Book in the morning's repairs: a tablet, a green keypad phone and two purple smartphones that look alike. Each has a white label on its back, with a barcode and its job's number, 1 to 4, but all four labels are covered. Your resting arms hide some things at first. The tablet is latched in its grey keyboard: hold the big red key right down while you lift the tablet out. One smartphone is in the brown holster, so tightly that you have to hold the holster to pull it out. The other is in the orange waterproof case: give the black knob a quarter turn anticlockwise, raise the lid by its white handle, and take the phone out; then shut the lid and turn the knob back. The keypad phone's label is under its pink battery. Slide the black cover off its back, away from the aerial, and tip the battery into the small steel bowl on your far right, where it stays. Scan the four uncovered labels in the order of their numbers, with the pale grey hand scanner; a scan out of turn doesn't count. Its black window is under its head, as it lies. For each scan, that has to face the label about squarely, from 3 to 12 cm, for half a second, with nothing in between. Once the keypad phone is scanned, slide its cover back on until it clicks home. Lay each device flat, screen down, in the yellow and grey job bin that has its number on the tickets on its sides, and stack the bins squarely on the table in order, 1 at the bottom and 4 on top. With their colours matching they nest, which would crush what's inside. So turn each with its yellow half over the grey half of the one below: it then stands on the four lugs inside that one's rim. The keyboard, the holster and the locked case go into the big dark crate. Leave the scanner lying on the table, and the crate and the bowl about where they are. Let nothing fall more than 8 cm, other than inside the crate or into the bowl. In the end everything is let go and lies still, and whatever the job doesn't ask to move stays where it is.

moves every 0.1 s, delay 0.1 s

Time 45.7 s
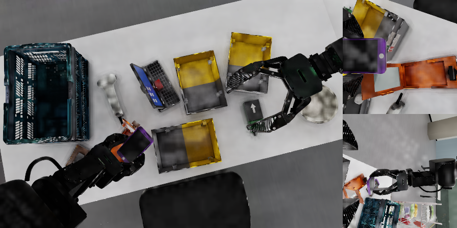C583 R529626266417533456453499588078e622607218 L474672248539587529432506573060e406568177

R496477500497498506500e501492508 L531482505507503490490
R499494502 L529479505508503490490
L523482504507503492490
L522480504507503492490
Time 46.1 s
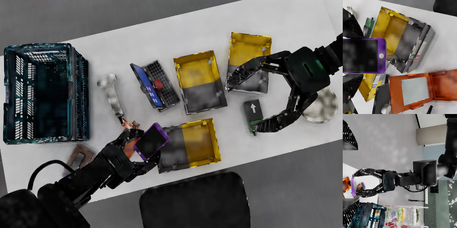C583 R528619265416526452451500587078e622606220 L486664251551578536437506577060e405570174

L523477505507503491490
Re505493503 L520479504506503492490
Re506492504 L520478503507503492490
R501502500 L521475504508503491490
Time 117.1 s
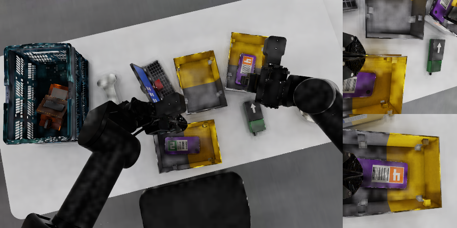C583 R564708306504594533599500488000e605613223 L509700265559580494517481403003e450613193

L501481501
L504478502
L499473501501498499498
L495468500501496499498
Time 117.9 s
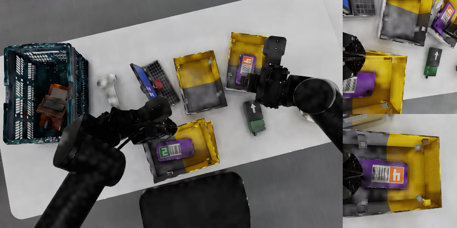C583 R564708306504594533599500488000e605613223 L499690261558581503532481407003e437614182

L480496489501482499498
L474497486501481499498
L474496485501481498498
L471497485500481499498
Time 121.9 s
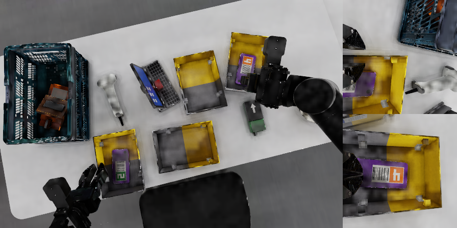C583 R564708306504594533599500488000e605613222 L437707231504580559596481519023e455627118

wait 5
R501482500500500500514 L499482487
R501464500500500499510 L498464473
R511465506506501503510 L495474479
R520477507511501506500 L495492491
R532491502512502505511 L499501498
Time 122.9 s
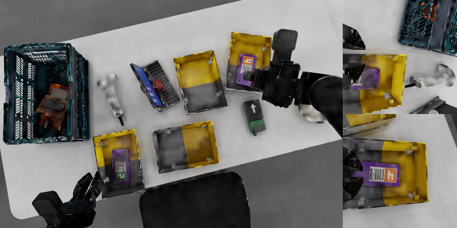C583 R567696307501593538599504488010e612612220 L437697225505580560596480519023e456624112

R527495501511502505510 L499501498
R524497500508501504507 L499501498
R514498500504501502500 L499501498e493497499
R512498501504501501500 Le493497499
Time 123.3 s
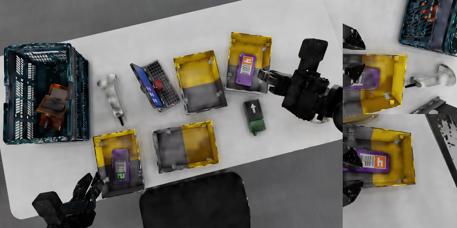C583 R577694308496587550598512487019e624612211 L437697224505580560596480519023e456624112

R510497502505501502500 L499502499
R513498501504501502500
R510499501503500502500
R509499501503500501500
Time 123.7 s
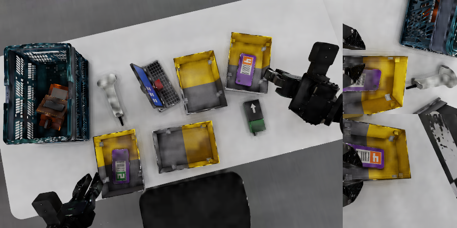C583 R581693309494584555598515487020e628611207 L436698224504580559596481519023e454624112

R508498501503501501500e504502491
R507498501503501501500e503502491
R506498501503501502500
R504499501
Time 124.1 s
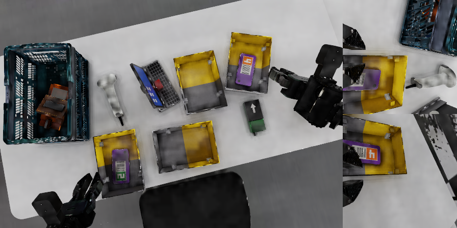C583 R584693309493581558598518486020e630611205 L437698224505580560596481519023e454623112

R503500501
hold
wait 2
R500511509
R499520515
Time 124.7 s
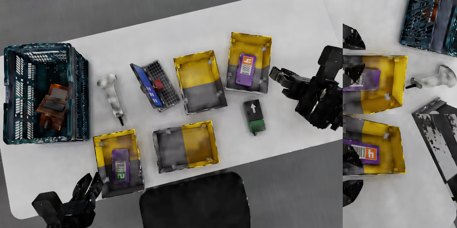C583 R585693310493580559597518487020e630611204 L436698224504580560596481519023e454623112

R497521514
R497516512
R498513510
R498511509
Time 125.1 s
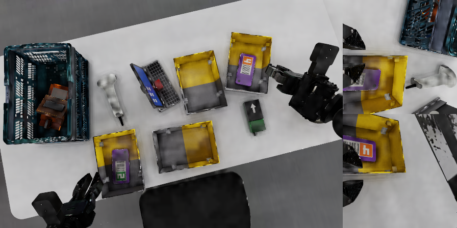C583 R585701315493580559597518487020e624613208 L436698224504580560596481519023e454623112

R498509508
R498507506
R498503504
R498503504
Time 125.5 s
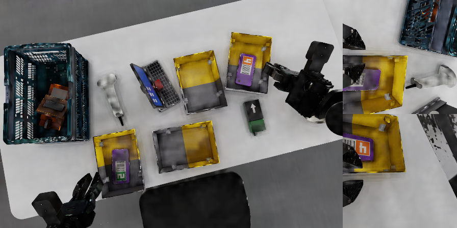C583 R584704317493580559597518486020e620614211 L436698224504580560596481519023e454623112

R498504505
R498506505
R498506505
R499503503501500500480
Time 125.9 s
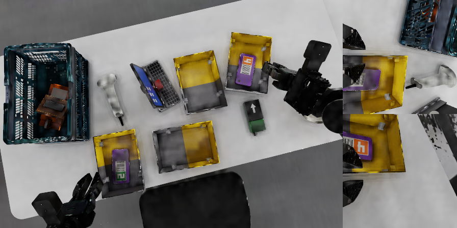C583 R584706319493580559597518486020e618615212 L436698224504580560596481519023e454623112

R499500502501500500480
R499500500500500500487
hold
hold
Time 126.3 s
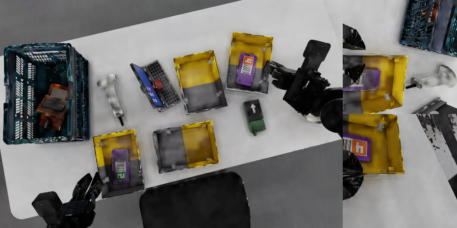C583 R584707320493580560597518486003e618615212 L436698224504580560596481519023e454623112

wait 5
R498483499500498500498
R497466499500497500498
R498448505502492500498
R497442507502488501498
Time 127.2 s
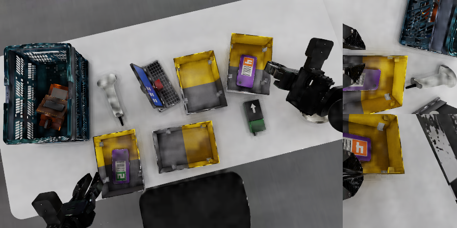C583 R582700317491581557598518490003e622612212 L436698224504580560596481519023e454623112

R491458507502487500498
R485473509503487500498
R487503504501488501498
R495522504501490500498
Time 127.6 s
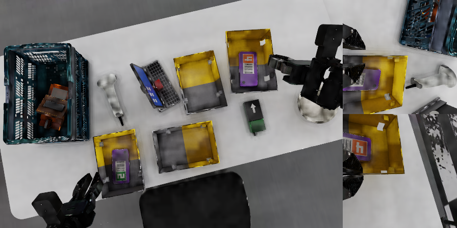C583 R578688318480581555598519509003e627606214 L436698224504580560596481519023e454623112

R500530503501493499498
R497524503501495500498
R499517504501497501498
R500513505501498501498
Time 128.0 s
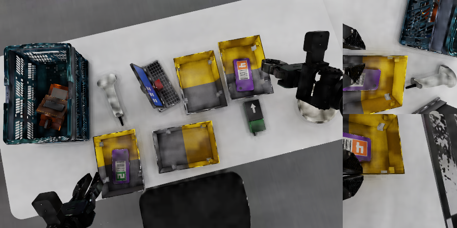C583 R577699318474581553597518519003e624608216 L436698224504580560596481519023e454623112

R500510505
R499507505501499500498
R499504504
R499503505501499500498
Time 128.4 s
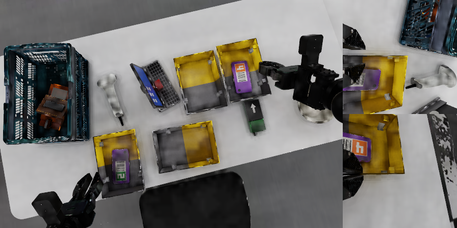C583 R577704318473581552596518521003e621609218 L436698224504580560596481519023e454623112

R499503505
R500503505
R500503504
R500502503
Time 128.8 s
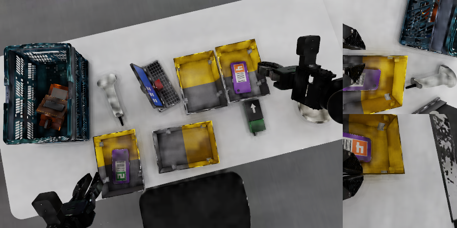C583 R576706319473581552596518522003e619610218 L436698224504580560596481519023e454623112

R501501502500500500521
R501500501500500500521
R501500501501500500517
R501499502501500500507
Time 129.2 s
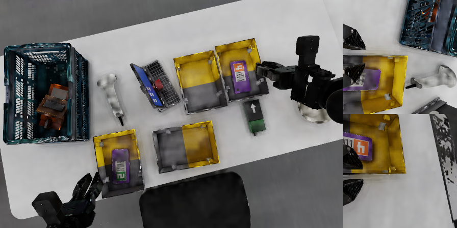C583 R576707319473581552596518522019e618610219 L436698224504580560596481519023e454623112

hold
hold
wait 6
R502488492 L510496511501498500500
R504476485 L519493523502496500500
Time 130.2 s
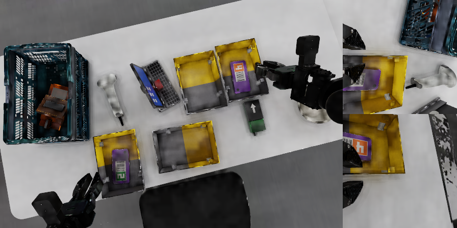C583 R576706319473580553596518522023e620609218 L437698224504580559596481520023e455624112

R504473482 L525490529503496500500
R487481483502493500500 L523490529503496500500
R472487484503488500500 L524490530504495499500e512509516
R469491486502488501500 L521491526504496499500e507506513
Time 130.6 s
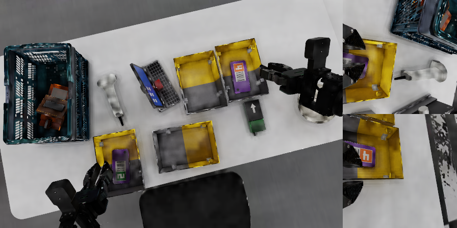C583 R575697313470579553595517527023e628607213 L445695235499578562595481526023e462629118

R471494487502489500500 L521493524503497500500
R469495489503488500500 L523493527502496500500
R464493489503487500500 L526491531503496499500
R477495494502493500500 L516494520502498499500e495502510
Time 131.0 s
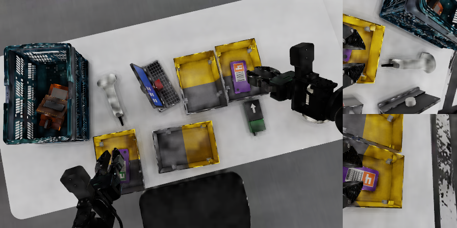C583 R563694308462577550589516543023e628606213 L453692245495576565593480531023e467631125

R475496493502493501500 L515494518502497499506e490501508
R469497490503490500500 L514495520502496501506
R459496488503488501500 L525492527503497500505
R472497492502492501500 L516494518
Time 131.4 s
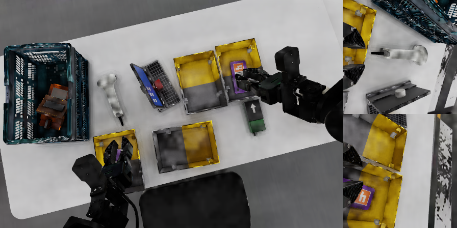C583 R552693305456575548583514554023e627607214 L459690253492574567591479535028e467633130

R474498492502492500500 L517493519502497499512e495502513
R469499491503490500500 L519493524503495500512e495502517
R459499488503488501500e485509503 L525492529503497500509
R475500492502492500500e489507501 L517495518
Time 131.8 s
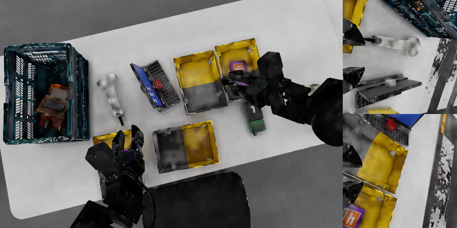C583 R541692302449574545575512565023e623608216 L466687262488572568589478539038e468634136

R475499492501493501487 L515494517502498500500
R470500491502490500487 L515494521502496500500e497501517
R461500488503488500490 L525492526503496499500e497501522
R476500493502493500500 L512495516
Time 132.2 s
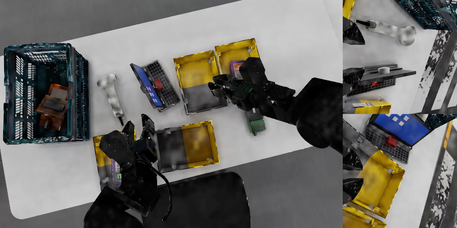C583 R530692299444572540565509575012e619610218 L473685270485570570587476543040e471635142

R477503492502493500495 L516495516502499500500
R471505492503490500495 L517493522502496500500e502500521
R461504488502488501500 L525491527503496499500e503499527
R476503493501493500500 L515494518
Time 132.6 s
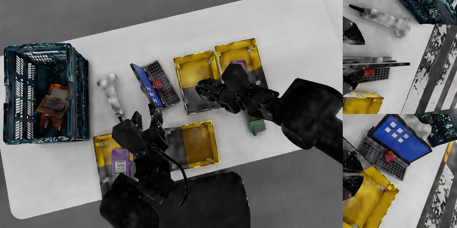C583 R518693295438571535555507583003e614612220 L479683277481568571585475547040e472635149

R477504493502493500500 L507498507
R472507491503490500500
R466507488503488500500 Le481498506
R480505494502493500500 Le476497507
